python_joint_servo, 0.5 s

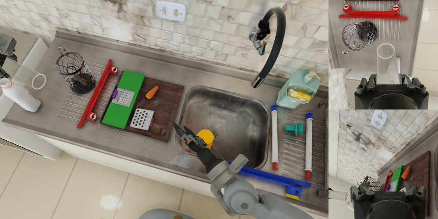R joints -18 49 -47 127 113 16 28, 444 120 304, 63 76 -17, 29 -43 -85, 84. L joints -106 -37 151 -70 -20 -10 82, 430 674 452, 16 29 -94, -98 -3 -18, 50. Camera 173 102 1025, 40 11 -91, 27 -96 0
right.servo_j([-0.308, 0.849, -0.819, 2.211, 1.976, 0.279, 0.494])
right.gripper.move(0.084)
left.servo_j([-1.846, -0.654, 2.631, -1.219, -0.358, -0.175, 1.438])
left.gripper.move(0.050)

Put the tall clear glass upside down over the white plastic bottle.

left.servo_j([-1.782, -0.725, 2.767, -1.115, -0.280, -0.437, 1.301])
left.gripper.move(0.009)
